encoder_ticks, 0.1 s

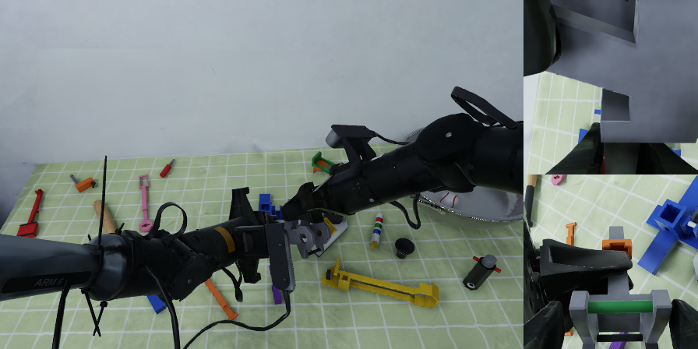R joints 24 95 -60 57 36 -44, 330 -27 159, 27 66 -70, 54 -71 -46, 56. L joints -38 100 -41 2 -20 57, 344 27 95, 64 -50 -58, -70 -8 -71, 16. Camera 13 14 547, 71 4 -70, 0 -100 -7
2327,3129,1370,2693,2453,1545,56,1621,3181,1577,2072,1825,2701,16

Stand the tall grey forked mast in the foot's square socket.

2328,3130,1371,2689,2453,1545,56,1620,3181,1575,2069,1822,2703,0
